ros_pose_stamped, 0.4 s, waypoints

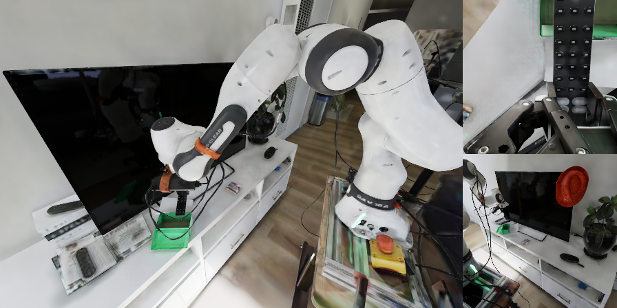R 629 239 154, 12 -16 -98, 83 56 1, 36. Camera 199 598 678, 41 -74 -53, -86 -50 3
pose: {position: {x: 0.6285, y: 0.2392, z: 0.1540}, orientation: {x: 0.467, y: 0.878, z: -0.041, w: 0.090}}
gripper: {position: 0.0362}

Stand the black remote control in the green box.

pose: {position: {x: 0.6443, y: 0.2617, z: 0.1529}, orientation: {x: 0.470, y: 0.874, z: -0.060, w: 0.107}}
gripper: {position: 0.0001}
